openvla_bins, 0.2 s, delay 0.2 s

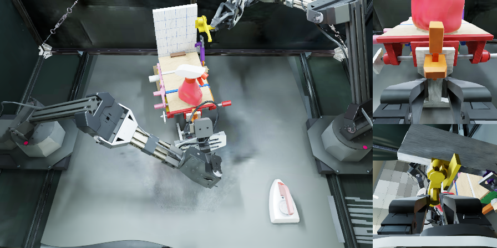R 82 -304 872, -74 62 -25, -5 32 95, 12. L 22 -2 892, -20 -67 71, 98 -18 10, 19. Camera 810, -1 -54 -84

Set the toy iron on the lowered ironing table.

128 128 128 128 128 128 118 128 128 128 128 128 128 146
